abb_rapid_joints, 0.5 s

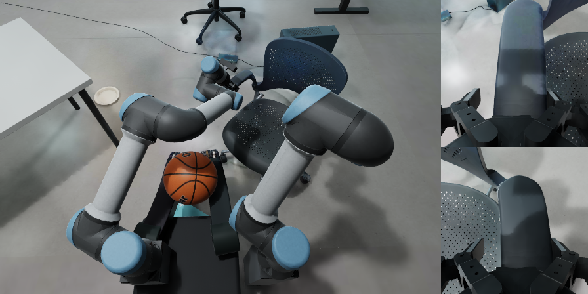R joints -221 -62 117 -166 -89 -1, 548 -551 642, 28 -24 -93, -64 -77 0, 85. L joints -209 -28 58 -151 -98 12, 859 -112 627, 39 -37 -85, -69 -73 0, 85. Camera -123 -32 1622, 51 -2 -86, -3 -100 0
T_ROB_R: MoveAbsJ [-221.3,-62.1,116.6,-166.2,-89.4,-1.4], vmax, fine, tool0;
T_ROB_R: g_MoveTo 85.0;
T_ROB_L: MoveAbsJ [-209.4,-28.2,58.0,-151.3,-97.6,12.2], vmax, fine, tool0;
T_ROB_L: g_MoveTo 85.0;

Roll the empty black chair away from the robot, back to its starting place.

T_ROB_R: MoveAbsJ [-218.3,-60.9,114.2,-165.4,-89.9,0.6], vmax, fine, tool0;
T_ROB_L: MoveAbsJ [-206.9,-26.9,55.5,-149.7,-98.0,13.7], vmax, fine, tool0;
